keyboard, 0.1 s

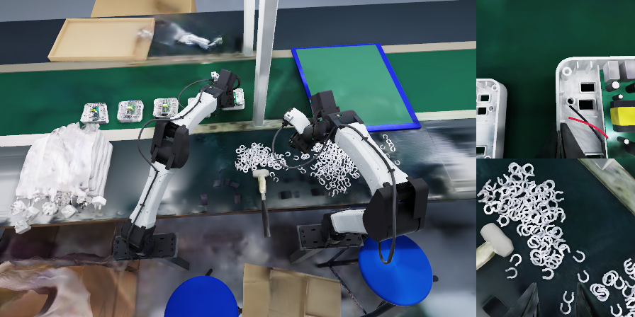R 178 757 459, -38 87 30, 63 1 78, 28. L -81 872 736, -5 78 63, 100 1 7, 2. Camera 928, -1 89 46, 100 1 0

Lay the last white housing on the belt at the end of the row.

L> f13 s1 x2
